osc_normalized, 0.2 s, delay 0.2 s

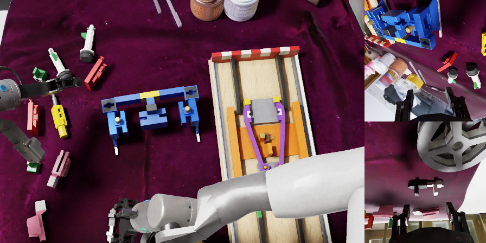R 236 156 72, 0 49 -87, -100 0 0, 62. L 502 278 177, 46 -51 -72, -3 80 -59, 57. Camera 126 13 1113, 32 2 -95, 6 -100 0

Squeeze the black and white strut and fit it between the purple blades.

[0.000, 0.000, 0.000, 0.000, 0.000, 0.000, -0.76, 0.081, 0.154, -0.012, 0.146, 0.038, -0.088, -0.59]
